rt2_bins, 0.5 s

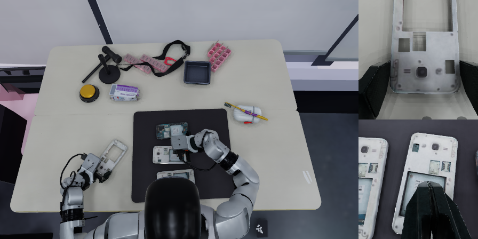R 259 2 45, -8 69 -72, 99 11 0, 0. L 224 286 11, 52 -36 -77, -57 -82 0, 69. Camera -1 -19 989, 38 0 -92, -5 -100 -2

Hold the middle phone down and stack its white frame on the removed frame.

0 128 128 128 128 128 128 255 128 128 128 130 128 128 1
